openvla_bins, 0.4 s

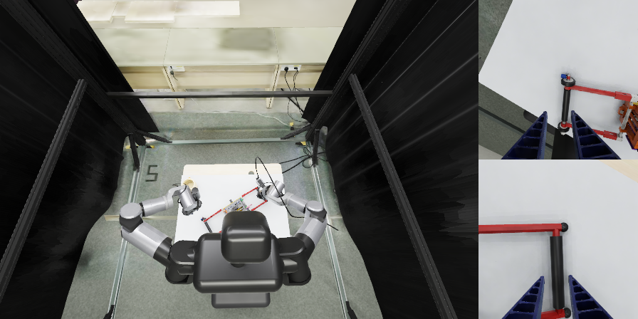R 166 244 1409, -21 13 97, 84 -49 25, 29. L -284 331 1220, -7 46 88, 78 -52 34, 28. Camera 1440, 1 -42 -91

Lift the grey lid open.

125 130 126 134 122 87 70 128 128 128 128 128 128 69
